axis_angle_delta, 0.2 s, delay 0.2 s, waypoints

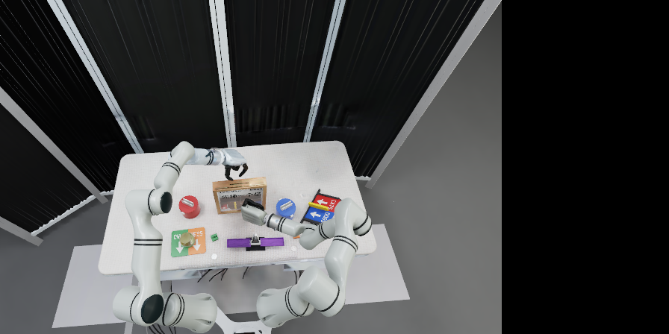R 429 -78 118, 73 -16 -67, 7 98 -16, 0, tips -12 101 98, -31 107 128, -29 87 77, -41 86 60, -60 81 55. L 492 -9 237, -53 -13 -84, 51 -84 -19, 31, tips 17 93 114, 42 118 138, 36 84 80, 49 85 63, 64 81 53. Camera -121 -46 1233, 55 -2 -83, -6 -100 -1

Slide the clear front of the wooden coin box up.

right position: 0.5 3.4 -0.2; rotation: -0.24 -0.73 0.64 6.1; thumb: 0.0 0.0 0.0; index: 0.0 0.0 0.0
left position: -0.1 0.0 0.0; gripper: 2.9; thumb: 0.0 0.0 0.1; index: 0.0 0.1 0.0
